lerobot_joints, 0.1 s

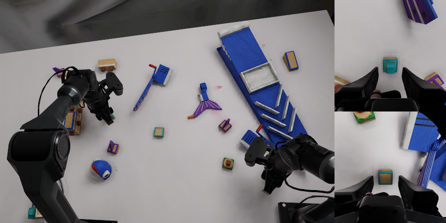R joints 22 73 -22 -1 41 -29, 139 -239 41, 0 1 -100, 79 -61 0, 48. L joints 1 120 -81 0 58 54, 388 263 45, -1 0 -100, -87 -50 1, 44. Camera -4 -1 843, 42 6 -91, -8 -99 -10
{"right_j1.pos": 22.4, "right_j2.pos": 73.0, "right_j3.pos": -22.0, "right_j4.pos": -1.1, "right_j5.pos": 41.4, "right_j6.pos": -28.5, "right_grip.pos": 48, "left_j1.pos": 0.9, "left_j2.pos": 119.7, "left_j3.pos": -80.5, "left_j4.pos": 0.2, "left_j5.pos": 58.1, "left_j6.pos": 53.8, "left_grip.pos": 44}

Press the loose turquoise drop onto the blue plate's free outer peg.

{"right_j1.pos": 22.4, "right_j2.pos": 73.0, "right_j3.pos": -22.0, "right_j4.pos": -1.1, "right_j5.pos": 41.4, "right_j6.pos": -28.5, "right_grip.pos": 48, "left_j1.pos": 0.5, "left_j2.pos": 120.7, "left_j3.pos": -79.6, "left_j4.pos": 0.8, "left_j5.pos": 56.3, "left_j6.pos": 53.6, "left_grip.pos": 45}
